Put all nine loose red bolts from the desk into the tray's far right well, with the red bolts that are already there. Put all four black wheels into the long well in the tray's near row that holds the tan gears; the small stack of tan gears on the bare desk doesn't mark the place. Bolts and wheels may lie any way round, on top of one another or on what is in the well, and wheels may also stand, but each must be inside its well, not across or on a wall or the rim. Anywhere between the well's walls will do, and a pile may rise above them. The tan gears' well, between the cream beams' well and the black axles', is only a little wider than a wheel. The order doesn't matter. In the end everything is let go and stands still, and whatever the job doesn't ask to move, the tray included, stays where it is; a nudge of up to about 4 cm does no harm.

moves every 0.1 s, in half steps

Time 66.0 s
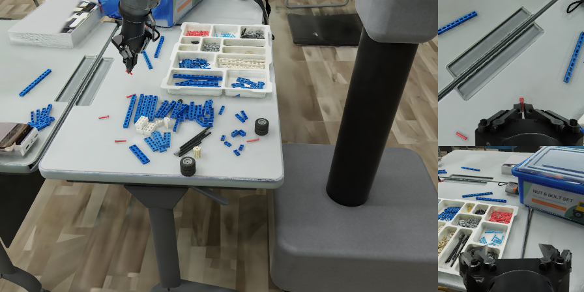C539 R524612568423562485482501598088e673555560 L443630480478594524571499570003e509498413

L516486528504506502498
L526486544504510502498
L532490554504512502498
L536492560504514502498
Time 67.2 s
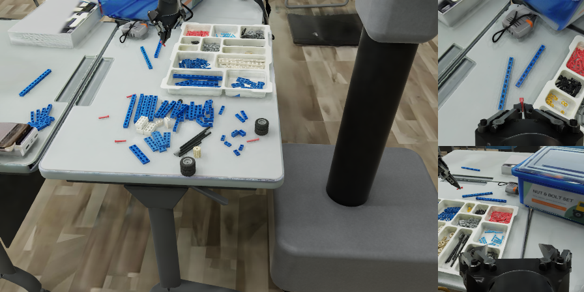C539 R524612568423562485482501598088e673555560 L461626512480590539587498550003e507500419

L538504564506514502498
L540508560504514502498e492534508
L538506562504514502498e490540506
L540508560506512500498
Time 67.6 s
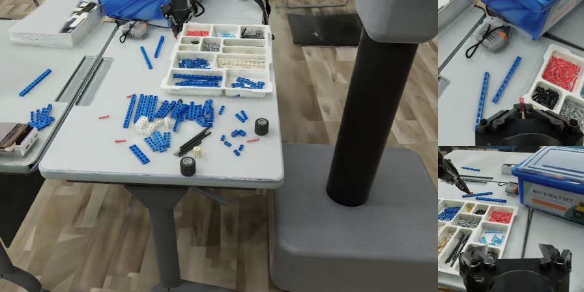C539 R524612568423562485482501598088e673555560 L469627525482588544591498541003e506505422

L538508560506512502498
L536510560506512502498
L536512560506514502498e492542516
L534514558506514502498e492552512
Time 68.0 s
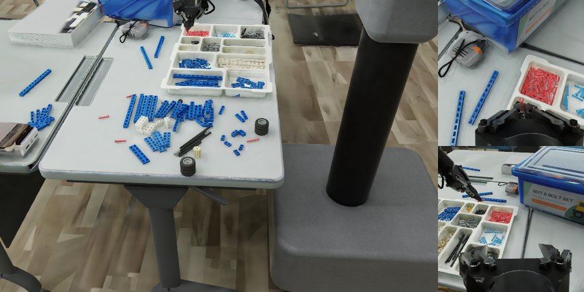C539 R524612568423562485482501598088e673555560 L476628537485586549595499532003e505510427

L534516556506510500498
L522512536502506500498
L516512530502506502498
L512512530502506504498e498540504
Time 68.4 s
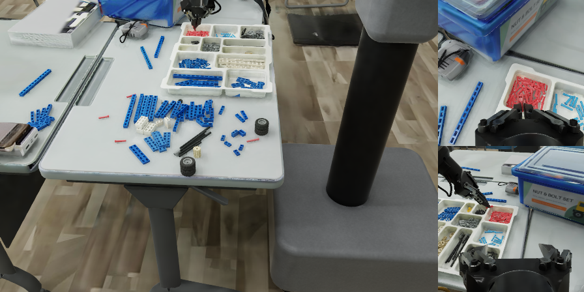C539 R524612568423562485482501598088e673555560 L480630544486585552596499527003e504515430

L520516530502508502498e498546502
L518512524504504498498
L506514514502502500498
L506514514502504500498
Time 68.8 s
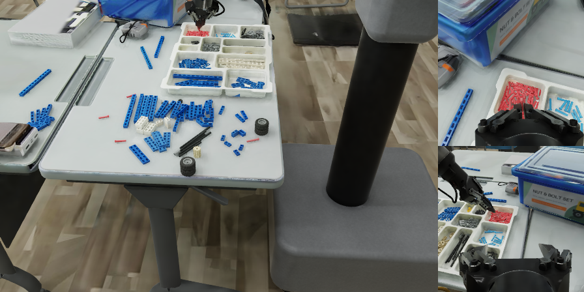C539 R524612568423562485482501598088e673555560 L483632548488584553597499524003e504520431

L506516510
L502516506500502500498e500524498
L504514506500504502498e500526496
L506512508
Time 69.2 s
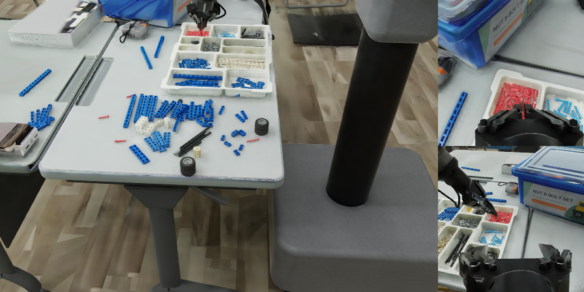C539 R524612568423562485482501598088e673555560 L484635550489583554598500521003e504524431

L504512506502502500498
L502510506
L502508502
L500504500
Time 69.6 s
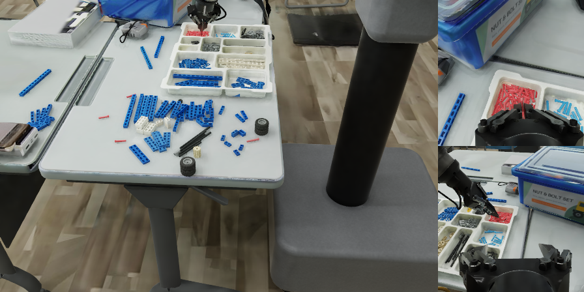C539 R524612568423562485482501598088e673555560 L484636551489583555598500520003e504525432

L500504498
L500504498
hold
L500504500
L500504500
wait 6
L500500500500500500514
L500500500500500500510
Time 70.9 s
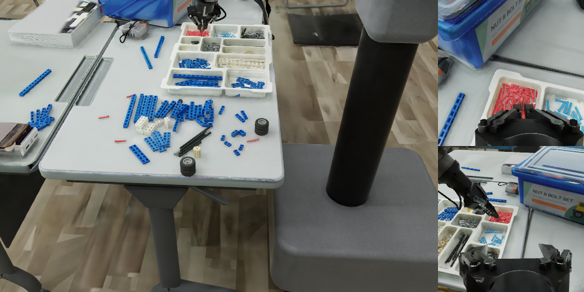C539 R524612568423562485482501598088e673555560 L484636551489583555598500520008e504526432

L500500500500500500507
hold
hold
hold
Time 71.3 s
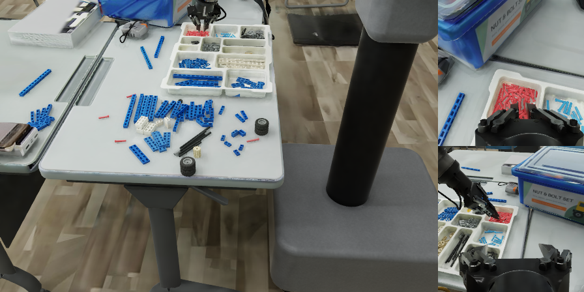C539 R524612568423562485482501598088e673555560 L484636551489583555598500520012e504526432

hold
L496486488498506500500
L490472478494514502500
L470468458492518504500
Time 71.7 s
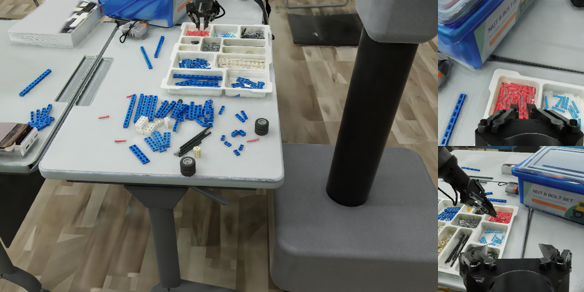C539 R524612568423562485482501598088e673555560 L485633548493584554599500512012e504522431

L464472446492520506500
L454480434492520506500e502468468
L456482434492522506500e502476470
L456488436492520504500
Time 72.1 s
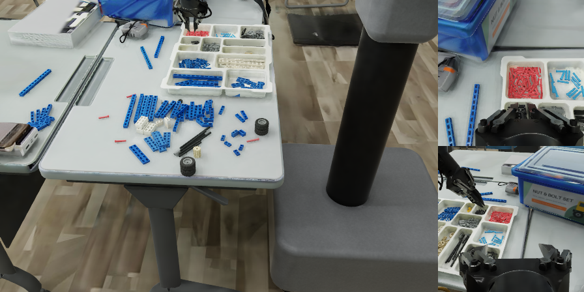C539 R524612568423562485482501598088e673555560 L479630537499587550600503497012e504516426

L458488436490520504500
L456490434490522506500
L454492434492522506500e502496476
L454494434492520506500e502506474
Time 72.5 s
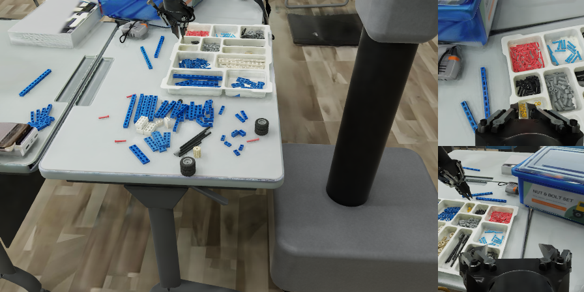C539 R524612568423562485482501598088e673555560 L471629522505590543597505477012e505511423

L458494440492520504500
L462496442492522504500
L456496436492520506500e500504488
L456498434490520506500e500510486
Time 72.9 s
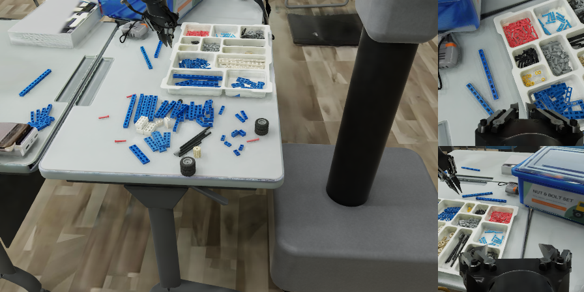C539 R524612568423562485482501598088e673555560 L464629509509593535592506460012e505511421

L460498440492520504500
L462500442494522504500
L460502436492522504500
L460504436490520504500
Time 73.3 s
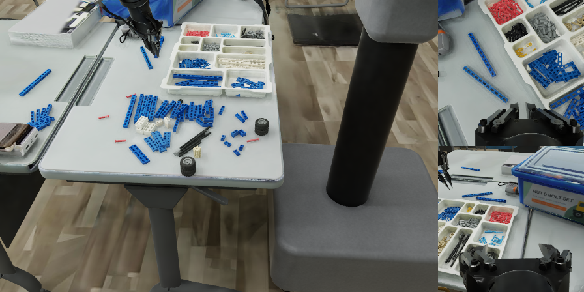C539 R524612568423562485482501598088e673555560 L457629496512595528583505445012e505513421

L460504438490520504500e498524496
L462506438492522504500e498528494
L462506444494520504500
L462506438492520504500
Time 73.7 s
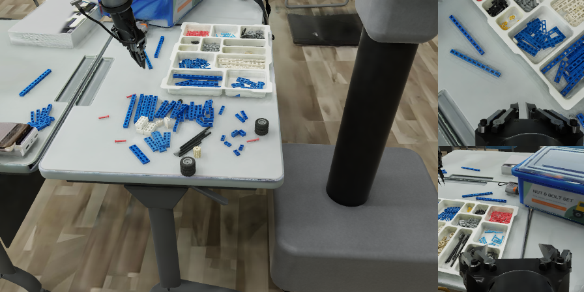C539 R524612568423562485482501598088e673555560 L450630485514597521574504433012e505516421

L464508440492520504500
L476508462496512502500
L480508470496510502500e500522500
L482508470494512502500e500524500
